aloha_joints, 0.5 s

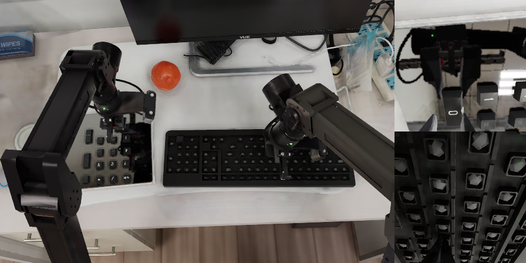R joints 28 106 82 -57 -11 120, 317 -91 25, 0 24 -97, -100 2 0, 0. L joints -6 117 103 -73 -1 81, 401 263 35, -2 1 -100, -100 -4 2, 23. Camera 5 7 867, 40 7 -91, 0 -100 -8
[-0.096, 2.040, 1.791, -1.278, -0.024, 1.421, 0.26, 0.483, 1.855, 1.437, -0.995, -0.196, 2.093, 0.00]

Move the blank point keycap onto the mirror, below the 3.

[-0.287, 2.054, 1.908, -1.422, -0.011, 1.264, 0.26, 0.486, 1.873, 1.427, -0.980, -0.208, 2.086, 0.00]
